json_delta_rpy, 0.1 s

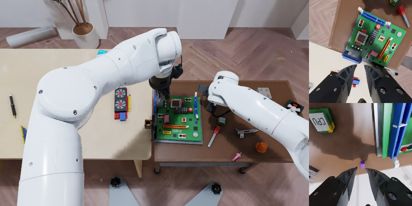R 604 -164 55, 49 -12 -87, 29 96 3, 29. L 526 70 135, 0 0 -100, -92 -39 0, 26. Camera 85 64 814, 51 3 -86, 5 -100 0

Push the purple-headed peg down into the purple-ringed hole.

{"right": {"position": {"x": 2.0, "y": -0.9, "z": -2.8}, "rotation": {"roll": -0.3, "pitch": 0.0, "yaw": -0.5}, "grip": 0.35}, "left": {"position": {"x": 0.0, "y": 0.6, "z": -0.4}, "rotation": {"roll": 0.0, "pitch": 0.1, "yaw": 0.3}}}
